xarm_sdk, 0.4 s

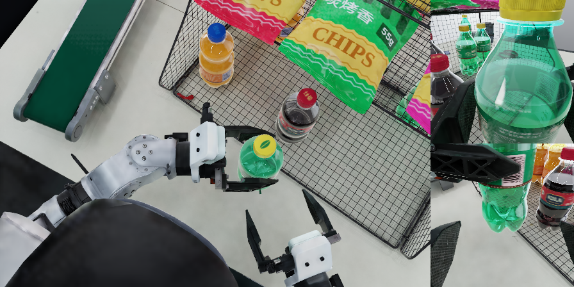R 212 -60 123, 65 75 -14, 75 -66 0, 84. L 259 -18 165, 49 -87 -1, -87 -49 2, 61. Camera 78 -31 741, 27 15 -95, 49 -87 0
right.set_servo_cartesian([211.8, -59.6, 122.7, -178.0, -82.1, 46.8])
right.set_gripper_position(850)
left.set_servo_cartesian([258.7, -17.6, 165.1, 127.5, -88.8, -7.8])
left.set_gripper_position(618)

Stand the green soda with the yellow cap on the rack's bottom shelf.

right.set_servo_cartesian([248.7, -8.9, 109.0, -175.4, -81.5, 44.1])
left.set_servo_cartesian([258.8, -17.7, 164.9, 124.3, -88.8, -4.7])
left.set_gripper_position(203)
